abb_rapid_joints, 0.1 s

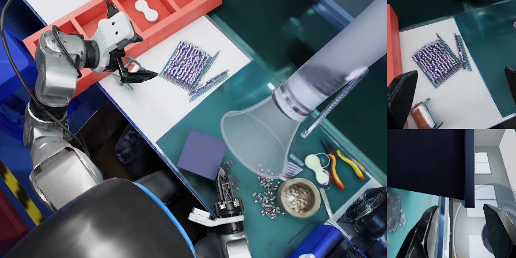R joints 3 -20 28 6 -91 -30 -29, 201 14 72, 52 85 -1, 2 0 100, 41. L joints 2 49 50 -40 0 81 -80, 230 287 203, 75 -29 -60, -35 -94 2, 82. Camera 105 1 739, 17 19 -97, 74 -67 0
T_ROB_R: MoveAbsJ [2.6,-20.1,28.3,6.0,-90.7,-30.2,-29.3], vmax, fine, tool0;
T_ROB_R: g_MoveTo 41.5;
T_ROB_L: MoveAbsJ [1.5,49.0,49.8,-40.2,-0.1,80.7,-80.0], vmax, fine, tool0;
T_ROB_L: g_MoveTo 82.2;

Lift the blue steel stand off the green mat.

T_ROB_R: MoveAbsJ [2.0,-20.0,28.0,6.0,-90.6,-30.0,-29.2], vmax, fine, tool0;
T_ROB_R: g_MoveTo 41.3;
